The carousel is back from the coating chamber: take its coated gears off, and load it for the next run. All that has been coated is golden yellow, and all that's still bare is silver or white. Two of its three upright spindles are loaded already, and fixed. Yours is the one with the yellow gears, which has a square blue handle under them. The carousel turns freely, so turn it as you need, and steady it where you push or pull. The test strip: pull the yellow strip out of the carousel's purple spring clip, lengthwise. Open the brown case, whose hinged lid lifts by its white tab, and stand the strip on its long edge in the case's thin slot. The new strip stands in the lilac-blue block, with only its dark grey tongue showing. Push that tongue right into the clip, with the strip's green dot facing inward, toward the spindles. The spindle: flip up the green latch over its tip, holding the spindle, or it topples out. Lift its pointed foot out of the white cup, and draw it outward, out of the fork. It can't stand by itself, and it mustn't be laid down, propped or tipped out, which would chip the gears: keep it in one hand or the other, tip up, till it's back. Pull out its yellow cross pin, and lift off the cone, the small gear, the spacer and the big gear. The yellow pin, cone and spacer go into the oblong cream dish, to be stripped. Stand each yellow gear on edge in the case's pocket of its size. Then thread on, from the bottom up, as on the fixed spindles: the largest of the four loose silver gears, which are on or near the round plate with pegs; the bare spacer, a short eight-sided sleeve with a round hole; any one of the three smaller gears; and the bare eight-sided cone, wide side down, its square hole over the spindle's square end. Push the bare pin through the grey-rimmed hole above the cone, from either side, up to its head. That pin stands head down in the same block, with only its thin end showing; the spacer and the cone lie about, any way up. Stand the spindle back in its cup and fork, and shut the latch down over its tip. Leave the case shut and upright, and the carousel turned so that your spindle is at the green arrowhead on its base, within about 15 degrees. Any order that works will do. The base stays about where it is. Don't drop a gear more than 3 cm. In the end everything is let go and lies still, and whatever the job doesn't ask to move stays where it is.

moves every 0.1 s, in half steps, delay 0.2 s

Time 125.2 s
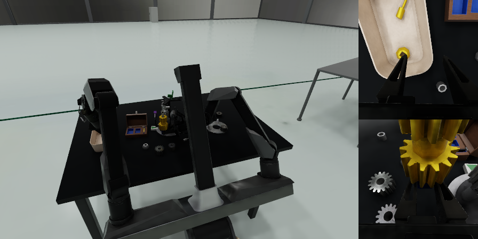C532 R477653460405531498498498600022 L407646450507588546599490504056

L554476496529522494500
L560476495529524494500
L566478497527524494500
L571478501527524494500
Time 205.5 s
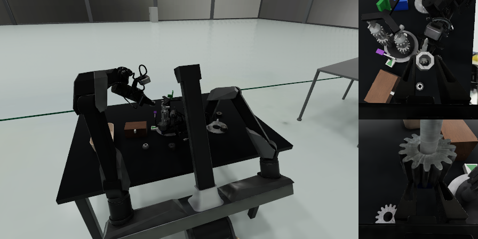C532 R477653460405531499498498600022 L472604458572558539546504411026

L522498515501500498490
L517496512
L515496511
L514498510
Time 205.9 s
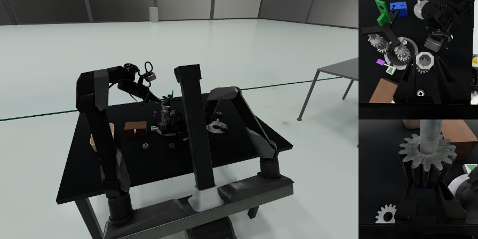C532 R477653460405531499498498600022 L476604460571559539546503411026

L514498510
L514498510
L510498507
L505500504
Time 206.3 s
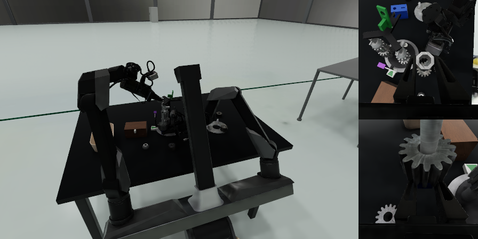C532 R477653460405531499498498600022 L478604462571558539546503411026

hold
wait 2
L505502497
L507504492
L508506488
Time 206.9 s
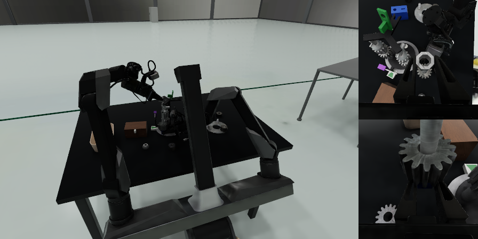C532 R477653460405531499498498600022 L479604463571558539546503411026

L507506485501502503490
L507504485
L506504487
L502508492
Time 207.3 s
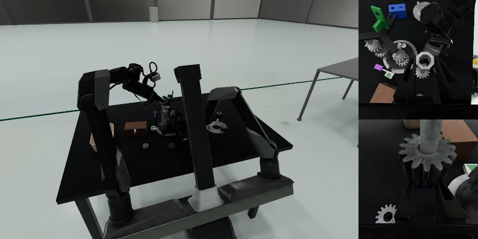C532 R477653460405531499498498600022 L480605461571559538545503411026

L501512496
L499512497
L499512497
L498512499
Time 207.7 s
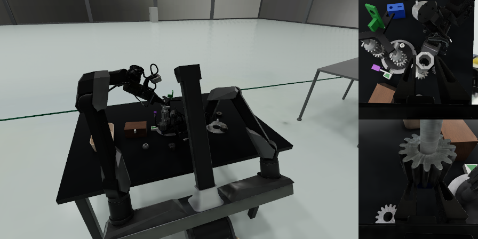C532 R477653460405531499498498600022 L481607460571559538545504411026

L498512499
L498512499
L498512499
L499512497
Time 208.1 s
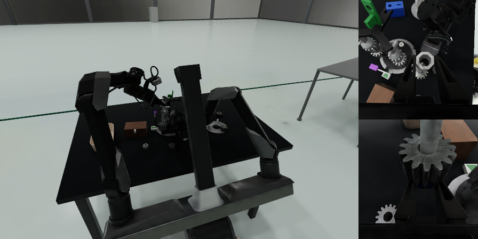C532 R477653460405531499498498600022 L481610460571559538545503411026

L498514499
L498514499
L498512499
L498514499
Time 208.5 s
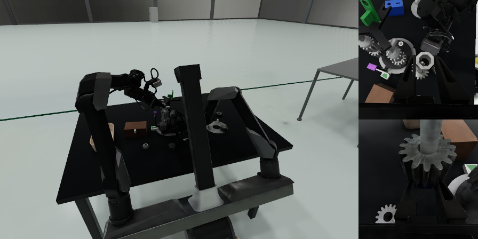C532 R477653460405531499498498600022 L481612460571559538545503411026

L498514499
L498516499
L498516499
L499516497
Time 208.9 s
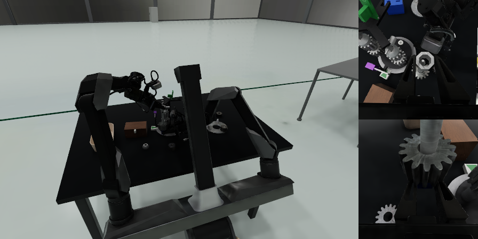C532 R477653460405531499498498600022 L481615460571559538545503411026

L499516497
L500516500
L499518497
L499518496
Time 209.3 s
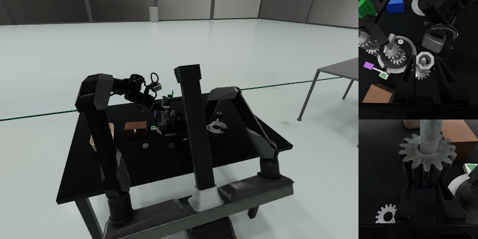C532 R477653460405531499498498600022 L481617460571559539545504411026

L499518496
L501518498
L501518498
L501520498
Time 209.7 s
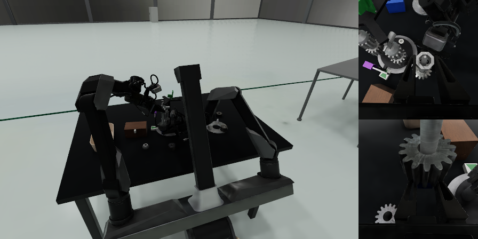C532 R477653460405531499498498600022 L481619460571558540546505411026

L499520496
L499518496
L501518496
L501518498
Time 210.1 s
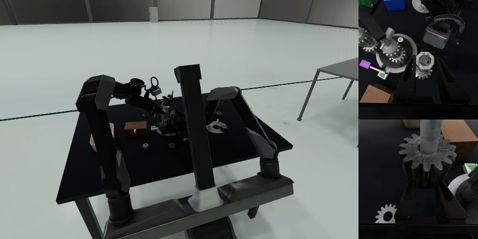C532 R477653460405531498498498600022 L481622460571558540546505411026

L499518497
L499518497
L501520496
L501518496
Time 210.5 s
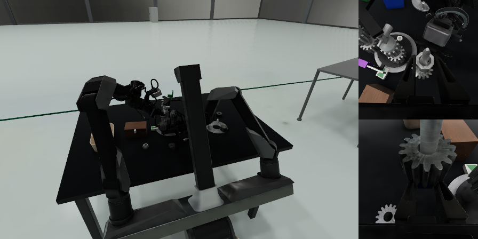C532 R477653460405531498498498600022 L480624460571558539546504411026

L499518496
L499518497
L499518497
L501520498
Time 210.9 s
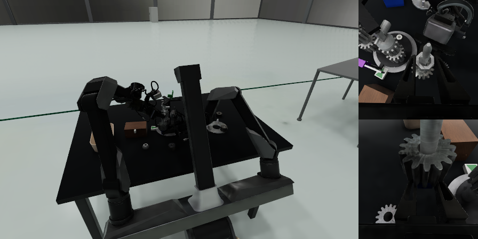C532 R477653460405531498498498600022 L480627460571558539546505411026

L501520496
L501518496
L499518496
L499520496
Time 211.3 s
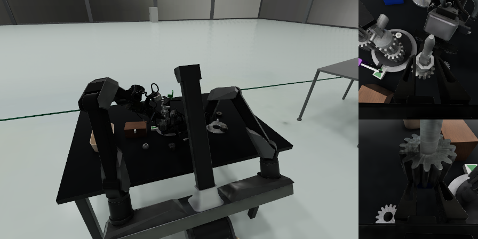C532 R477653460405531498498498600022 L480630460571558540546505411026

L499518496
L501518498
L501518498
L499520496
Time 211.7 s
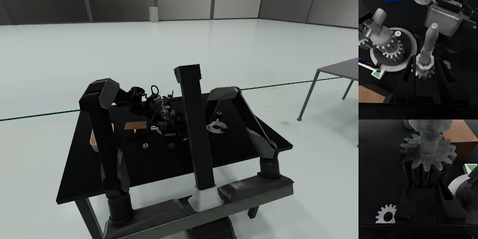C532 R477653460405531498498498600022 L480632460571558540546505411026

L499520496
L499520496
L501518496
L501512496
